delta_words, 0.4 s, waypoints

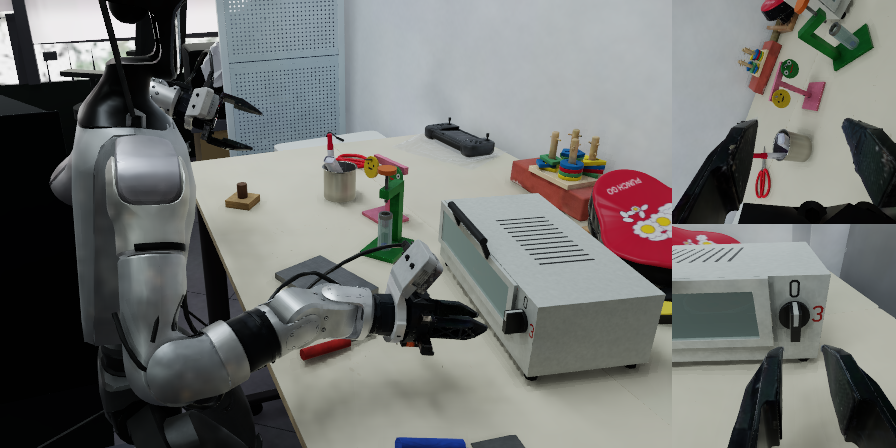R 167 424 634, 97 17 16, 17 0 -99, 26. L -149 308 1060, 94 35 0, -30 81 -50, 59. Camera 510, 0 42 91, 100 0 0

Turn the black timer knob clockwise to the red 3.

R right 43 down 8 away 9 tipaway 0 close 1 L right 0 tipaway 0 open 1
